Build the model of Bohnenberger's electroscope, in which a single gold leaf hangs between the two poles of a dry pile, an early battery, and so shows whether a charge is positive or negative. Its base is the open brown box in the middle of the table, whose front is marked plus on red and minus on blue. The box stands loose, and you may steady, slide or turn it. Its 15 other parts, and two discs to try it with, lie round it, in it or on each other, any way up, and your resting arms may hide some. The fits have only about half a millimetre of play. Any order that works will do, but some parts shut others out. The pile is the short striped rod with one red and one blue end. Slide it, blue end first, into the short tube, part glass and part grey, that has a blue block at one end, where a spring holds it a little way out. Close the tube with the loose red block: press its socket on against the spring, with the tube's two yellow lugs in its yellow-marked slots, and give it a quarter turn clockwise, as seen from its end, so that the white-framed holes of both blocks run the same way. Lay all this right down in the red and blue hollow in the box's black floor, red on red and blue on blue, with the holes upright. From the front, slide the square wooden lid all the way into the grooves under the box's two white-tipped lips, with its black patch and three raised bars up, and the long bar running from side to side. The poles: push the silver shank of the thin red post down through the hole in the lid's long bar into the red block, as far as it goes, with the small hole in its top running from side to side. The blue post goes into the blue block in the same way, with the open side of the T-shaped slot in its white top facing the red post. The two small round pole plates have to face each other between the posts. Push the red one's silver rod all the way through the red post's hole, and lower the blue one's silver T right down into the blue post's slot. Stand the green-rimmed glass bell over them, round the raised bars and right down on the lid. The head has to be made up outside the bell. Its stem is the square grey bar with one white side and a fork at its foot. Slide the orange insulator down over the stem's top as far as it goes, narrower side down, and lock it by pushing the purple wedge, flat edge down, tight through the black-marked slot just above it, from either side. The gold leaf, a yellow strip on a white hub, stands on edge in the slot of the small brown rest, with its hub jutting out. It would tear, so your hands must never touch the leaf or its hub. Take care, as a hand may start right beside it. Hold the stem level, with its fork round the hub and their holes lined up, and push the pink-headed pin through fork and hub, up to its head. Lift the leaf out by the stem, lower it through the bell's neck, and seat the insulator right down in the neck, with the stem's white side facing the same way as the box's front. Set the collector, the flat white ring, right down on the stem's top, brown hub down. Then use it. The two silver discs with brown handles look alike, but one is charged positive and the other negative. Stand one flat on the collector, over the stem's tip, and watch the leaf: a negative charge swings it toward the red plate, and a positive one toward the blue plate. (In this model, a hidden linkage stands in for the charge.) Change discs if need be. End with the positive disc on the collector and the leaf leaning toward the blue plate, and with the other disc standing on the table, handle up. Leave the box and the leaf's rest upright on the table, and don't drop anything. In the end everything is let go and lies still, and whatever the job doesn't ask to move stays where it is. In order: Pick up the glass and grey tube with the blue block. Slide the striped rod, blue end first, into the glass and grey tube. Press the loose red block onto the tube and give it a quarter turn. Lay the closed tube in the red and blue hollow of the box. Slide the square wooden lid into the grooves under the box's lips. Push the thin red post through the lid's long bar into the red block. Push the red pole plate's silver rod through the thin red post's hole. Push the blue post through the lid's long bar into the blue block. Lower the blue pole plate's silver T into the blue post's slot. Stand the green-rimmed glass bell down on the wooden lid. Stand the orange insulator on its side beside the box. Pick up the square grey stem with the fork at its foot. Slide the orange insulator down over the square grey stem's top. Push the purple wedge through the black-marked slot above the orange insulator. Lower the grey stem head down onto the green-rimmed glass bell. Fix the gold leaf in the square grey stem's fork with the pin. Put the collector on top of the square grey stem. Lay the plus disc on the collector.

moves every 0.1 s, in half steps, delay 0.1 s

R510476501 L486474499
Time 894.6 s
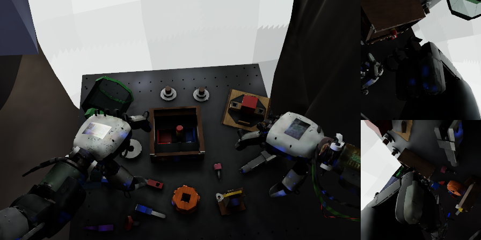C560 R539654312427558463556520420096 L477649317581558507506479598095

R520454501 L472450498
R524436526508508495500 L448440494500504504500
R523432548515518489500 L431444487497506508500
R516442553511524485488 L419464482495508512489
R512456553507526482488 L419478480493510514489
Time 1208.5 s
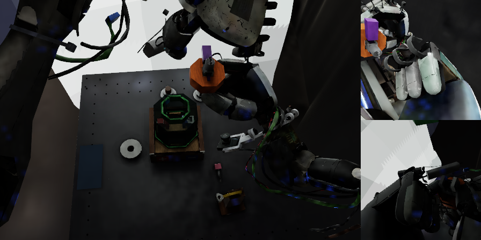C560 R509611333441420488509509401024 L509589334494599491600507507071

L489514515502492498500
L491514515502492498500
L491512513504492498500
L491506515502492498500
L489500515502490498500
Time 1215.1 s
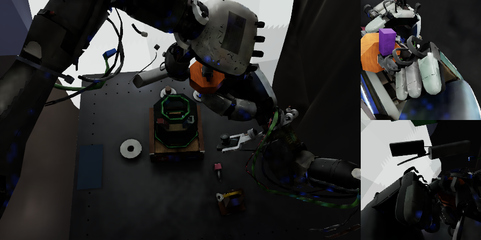C560 R509611333441420487509509401024 L508601332495599491600506505055

L489496515500490498490
L489496515500490500490
L491496515502490500490
L491498515502492498490
L489498515502492498490
L489498515500490498490
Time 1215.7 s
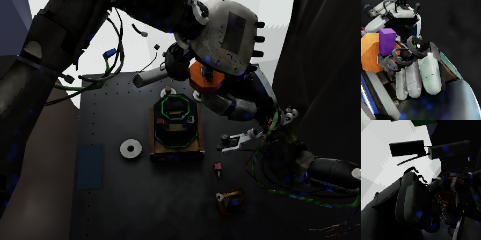C560 R509611333441420487509509401024 L508601332495599492600506505055

L489496515500490500490
L489498517502490500490
L491498515502490498490
L489498515502490498490
L491496515502490498490
L491496515500492498490
L491496515500492498490
L489498515502490500490
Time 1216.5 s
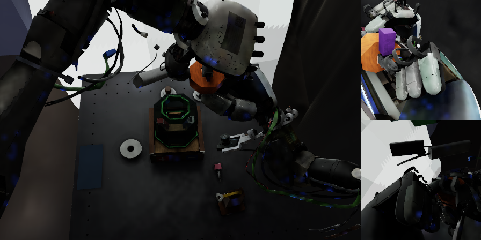C560 R509611333441420487509509401024 L508601332495599492600506505055

L489498515502490500490
L489496515502490498490
L491496515502490498490
L491496517502490498490
L491498515502492498490
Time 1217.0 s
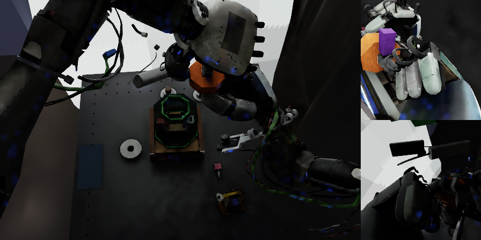C560 R509611333441420487509509401024 L508601332495599492600506505055

L491498515500492498490
L489496517500490500490
L491498515502490500490
L489498515502490498490
L489498515502490498490
L489496515502490498490
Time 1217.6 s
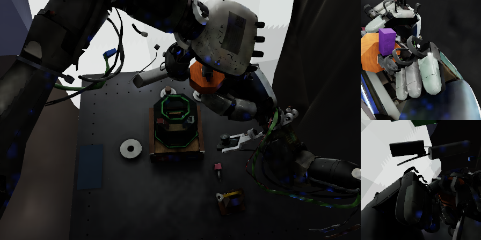C560 R509611333441420488509509401024 L508601332495599492600506505055

L489496517502490498490
L491496515500492498490
R500500500500500500523 L491496515500492500490
R500500500500500500523 L489498515502490500490
R500500502500500500516 L489498515502490498490
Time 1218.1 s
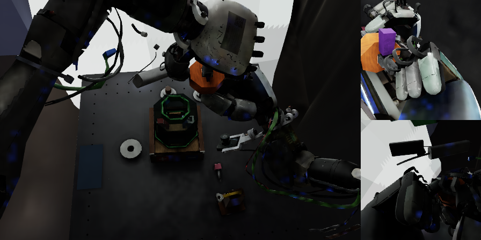C560 R509611333441420488509509401027 L508601332495599491600506505055

R500500500500500500512 L489498517502490498490
R498500498500500500509 L489496519502490498490
R498500498500498500507 L489496519502490498490
R498500498500500500506 L491496517502490498490
R498500498500500500505 L491496517502490498490
